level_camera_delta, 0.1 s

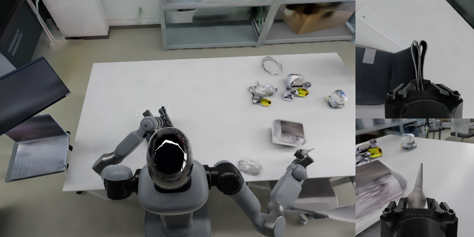R 832 1239 469, 63 51 59, 64 9 -77, 44. L -94 1151 680, 23 78 59, 77 -52 38, 15. Camera 1339, -1 86 51, 100 1 0

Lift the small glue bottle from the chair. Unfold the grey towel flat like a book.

R463491510502491503456 L530505517496500509485
